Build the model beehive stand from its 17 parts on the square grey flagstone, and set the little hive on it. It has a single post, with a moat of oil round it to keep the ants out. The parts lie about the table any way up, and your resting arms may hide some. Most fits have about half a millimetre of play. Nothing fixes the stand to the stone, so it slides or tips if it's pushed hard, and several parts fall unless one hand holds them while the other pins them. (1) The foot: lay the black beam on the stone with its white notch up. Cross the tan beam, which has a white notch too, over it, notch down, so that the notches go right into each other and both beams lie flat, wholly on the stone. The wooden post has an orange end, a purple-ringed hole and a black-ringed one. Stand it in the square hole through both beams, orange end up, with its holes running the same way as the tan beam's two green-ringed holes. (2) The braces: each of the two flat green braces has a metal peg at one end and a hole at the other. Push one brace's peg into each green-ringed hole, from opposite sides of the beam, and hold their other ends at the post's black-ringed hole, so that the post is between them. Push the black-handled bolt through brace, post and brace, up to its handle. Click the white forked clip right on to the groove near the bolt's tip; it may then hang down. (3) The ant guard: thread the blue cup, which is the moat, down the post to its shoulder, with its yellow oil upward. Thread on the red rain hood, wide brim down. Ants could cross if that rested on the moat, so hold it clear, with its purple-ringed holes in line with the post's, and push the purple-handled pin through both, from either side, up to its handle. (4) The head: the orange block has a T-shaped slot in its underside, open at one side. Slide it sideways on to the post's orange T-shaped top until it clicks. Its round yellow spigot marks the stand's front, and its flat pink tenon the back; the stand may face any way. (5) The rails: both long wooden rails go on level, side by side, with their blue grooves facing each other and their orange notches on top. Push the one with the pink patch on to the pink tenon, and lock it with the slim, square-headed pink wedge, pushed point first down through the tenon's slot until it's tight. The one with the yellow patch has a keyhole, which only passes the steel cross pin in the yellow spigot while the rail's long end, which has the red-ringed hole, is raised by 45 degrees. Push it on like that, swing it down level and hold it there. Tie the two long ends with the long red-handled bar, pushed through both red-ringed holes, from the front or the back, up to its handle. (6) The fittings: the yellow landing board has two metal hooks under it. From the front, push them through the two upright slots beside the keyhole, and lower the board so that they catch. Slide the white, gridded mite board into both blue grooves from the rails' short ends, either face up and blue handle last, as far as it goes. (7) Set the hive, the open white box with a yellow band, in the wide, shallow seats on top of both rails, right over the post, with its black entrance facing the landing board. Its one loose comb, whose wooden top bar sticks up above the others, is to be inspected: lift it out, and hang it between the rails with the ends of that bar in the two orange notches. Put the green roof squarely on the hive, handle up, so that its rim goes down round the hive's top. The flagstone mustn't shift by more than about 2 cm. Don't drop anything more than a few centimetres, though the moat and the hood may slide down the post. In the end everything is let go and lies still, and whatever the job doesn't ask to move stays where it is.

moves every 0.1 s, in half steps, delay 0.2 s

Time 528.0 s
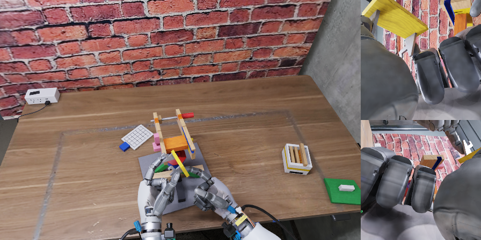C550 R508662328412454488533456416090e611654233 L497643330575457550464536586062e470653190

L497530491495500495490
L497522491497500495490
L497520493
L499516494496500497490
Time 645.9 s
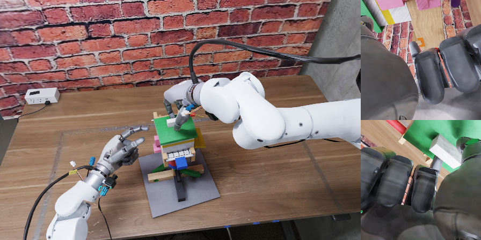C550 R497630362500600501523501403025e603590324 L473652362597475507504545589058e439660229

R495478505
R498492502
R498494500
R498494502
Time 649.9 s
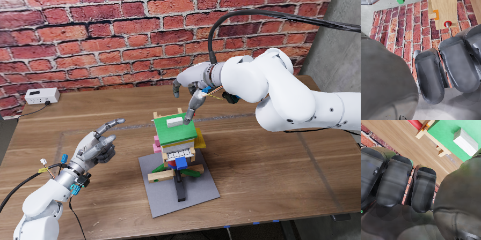C550 R506619363498600501524501403088e612586319 L456644359597476508504544590091e432657228

R521488505
R519492505
R517492505
R516496503
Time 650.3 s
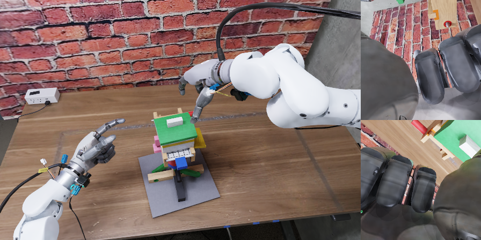C550 R510617364499600501524501403091e616583317 L456644359597476508504544590091e432657228

R514496504
R514496504e512486490
R512498504500502498500e509484491
R508498503
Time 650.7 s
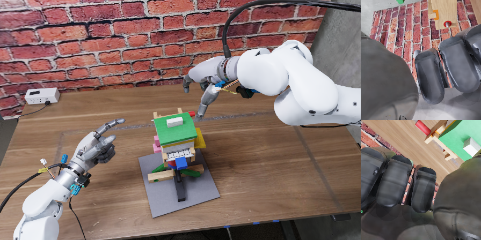C550 R513616364499600501524501403091e618583315 L456644359597476508504544590091e432657228

hold
hold
hold
hold
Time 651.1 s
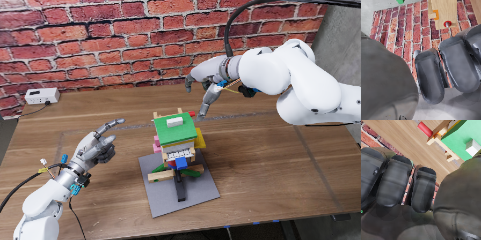C550 R514616365500600502523502403091e619581314 L456644359597476508504544590091e432657228

hold
hold
hold
hold
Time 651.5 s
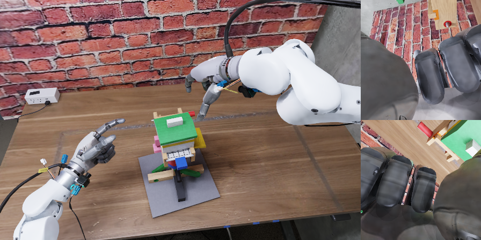C550 R514616365500600502523501403091e619581314 L456644359597476508504544590091e432657228

hold
hold
hold
hold
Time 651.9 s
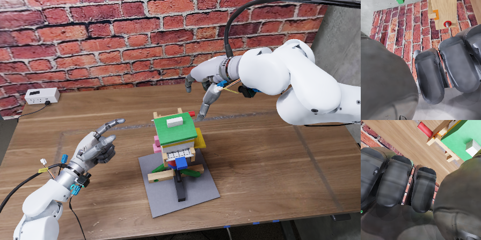C550 R514616365500600502523501403091e619581314 L456644359597476508504544590091e432657228

hold
hold
hold
hold
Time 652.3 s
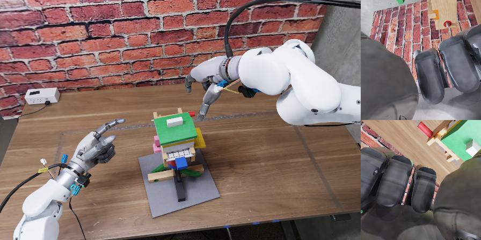C550 R514616365500600502523501403091e619581314 L456644359597476508504544590091e432657228

done
